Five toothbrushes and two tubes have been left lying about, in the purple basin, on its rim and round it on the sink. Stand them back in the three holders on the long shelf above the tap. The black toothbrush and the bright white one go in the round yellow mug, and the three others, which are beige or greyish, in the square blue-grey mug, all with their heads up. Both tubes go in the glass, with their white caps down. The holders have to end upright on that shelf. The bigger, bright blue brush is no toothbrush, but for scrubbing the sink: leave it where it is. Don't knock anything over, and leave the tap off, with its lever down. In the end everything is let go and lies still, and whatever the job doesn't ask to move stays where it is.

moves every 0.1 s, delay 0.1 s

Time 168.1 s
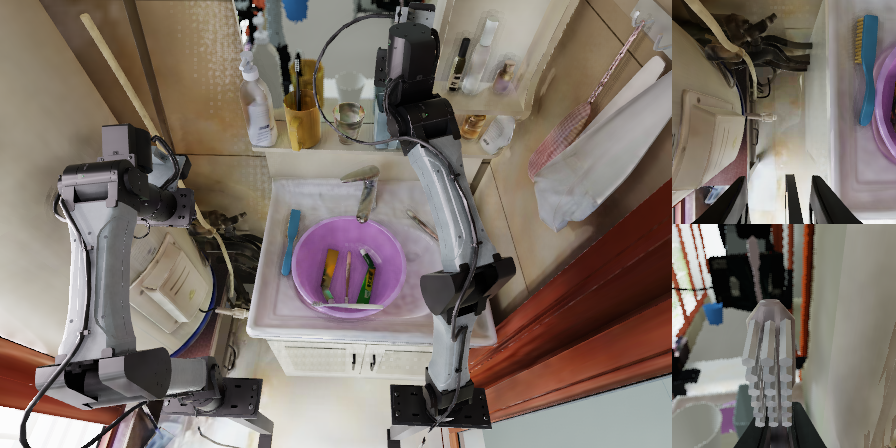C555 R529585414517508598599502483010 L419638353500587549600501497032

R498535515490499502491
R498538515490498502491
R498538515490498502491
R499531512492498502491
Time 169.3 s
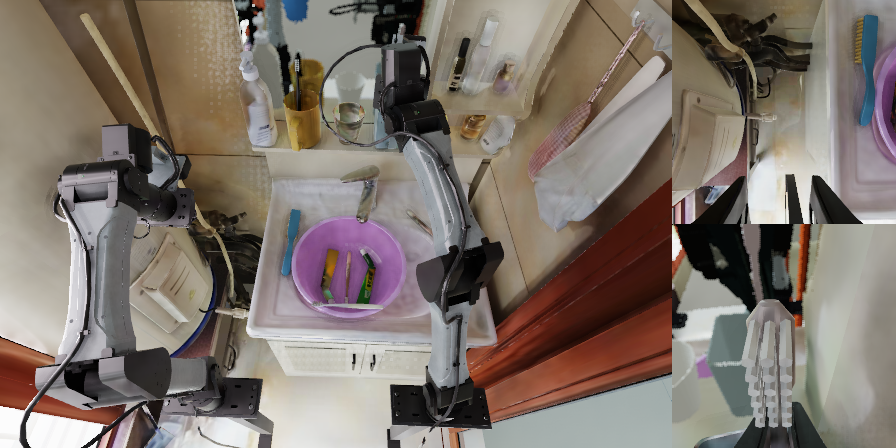C555 R531606422517530594598501482010 L419638353500587549600501497032

R498511506498498501491
R498510505498498501491
R498511505
R498511505
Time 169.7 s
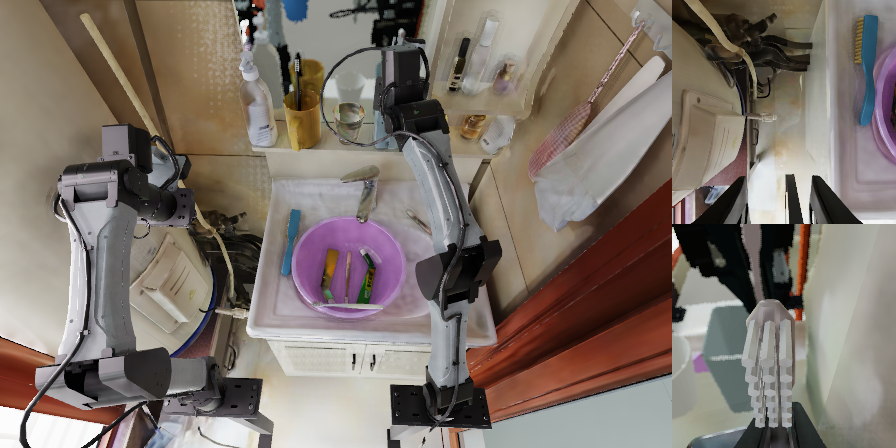C555 R531608423517532593598501482010 L419638353500587549600501497032

R499511504497499501491
R499509503
R499508504
R498505504
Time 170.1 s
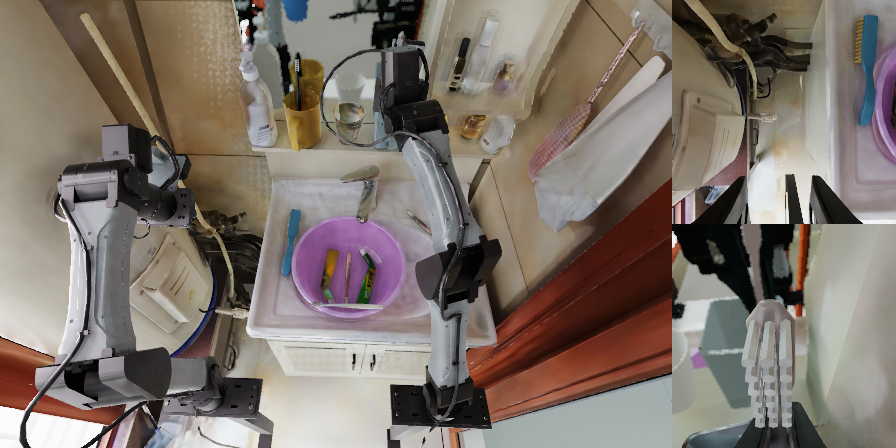C555 R531610423517534593598501482010 L419638353500587549600501497032

R499504504
R499503503
R499502502
hold
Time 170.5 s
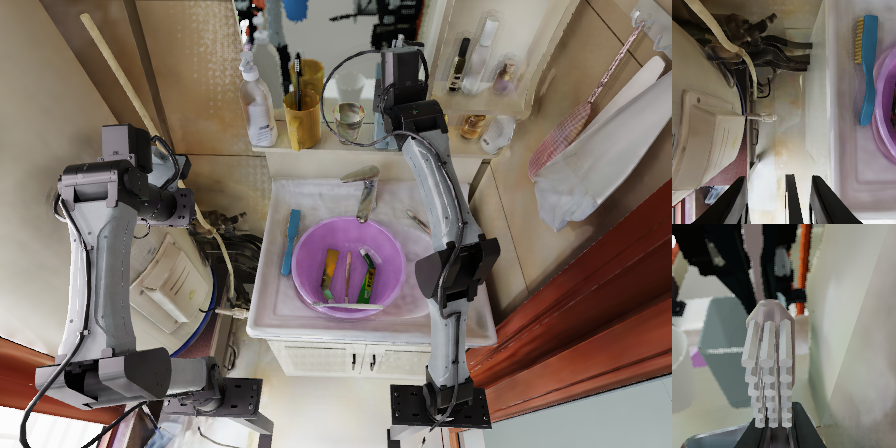C555 R531611423516534593598501483010 L419638353500587549600501497032

hold
hold
hold
R500500500500500500523 L502501500499499500500
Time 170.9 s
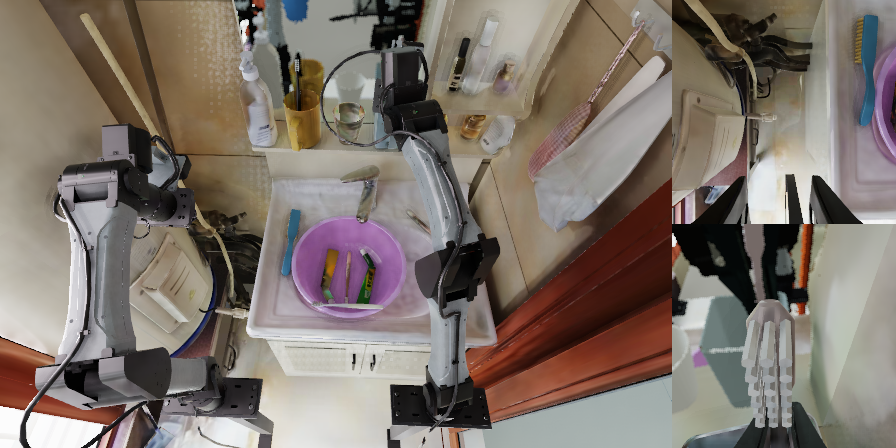C555 R530611424515534593599501483010 L419638353500587549600501497032

R500500500500500500523 L503503499497497499500
R499497495500500500516 L505507499495494498500
R498495490 L508511499492491498500
R497489480 L511515499490487498500
